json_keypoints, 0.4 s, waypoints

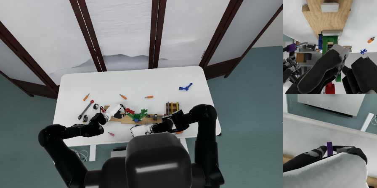R 267 17 48, 10 3 -99, -25 97 0, 9, tips -18 145 183, -14 175 188, -25 143 149, -46 148 144, -68 151 138. L 409 89 94, -11 -85 -52, 99 -13 1, 5, tips 45 125 188, 46 174 194, 49 130 149, 69 135 140, 89 138 130. Camera -7 12 1143, 47 -3 -88, -7 -100 0
{"right": {"points": [255.0, 13.7, 167.3, 271.0, 3.4, 48.0, 263.9, 31.3, 48.1], "thumb": [-17.8, 144.7, 183.0], "index": [-13.8, 174.7, 188.2], "middle": [-25.0, 142.7, 149.4], "ring": [-46.4, 147.6, 143.6], "little": [-67.7, 150.8, 138.2]}, "left": {"points": [422.1, 190.1, 156.8, 421.6, 87.1, 94.1, 397.2, 90.3, 93.8], "thumb": [44.7, 125.5, 188.2], "index": [45.9, 173.8, 194.4], "middle": [49.4, 130.4, 148.5], "ring": [69.4, 134.5, 140.3], "little": [89.4, 138.0, 129.5]}}

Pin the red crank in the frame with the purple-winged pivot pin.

{"right": {"points": [255.0, 13.9, 167.4, 269.9, 7.8, 48.1, 265.0, 27.1, 48.1], "thumb": [-17.8, 144.3, 183.2], "index": [-13.8, 174.5, 188.2], "middle": [-25.0, 142.7, 149.3]}, "left": {"points": [423.3, 191.5, 151.3, 420.8, 88.9, 88.3, 401.0, 91.5, 88.0], "thumb": [44.7, 125.4, 188.3]}}
